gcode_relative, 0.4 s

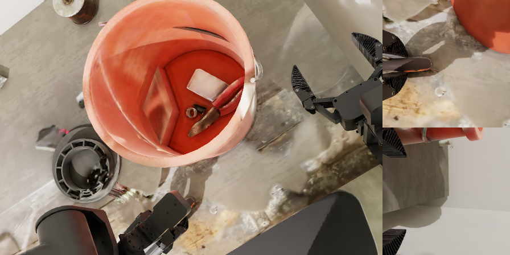R 477 -221 148, 95 15 -27, 16 -99 1, 105. L 267 173 21, 13 -16 -98, -90 -44 -5, 23. Camera 284 -104 855, 19 21 -96, -30 -92 -26

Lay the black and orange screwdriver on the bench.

T2 G91 G1 X-0.3 Y-1.1 Z0.0 A-0.1 B0.4 C-0.3 S34.2
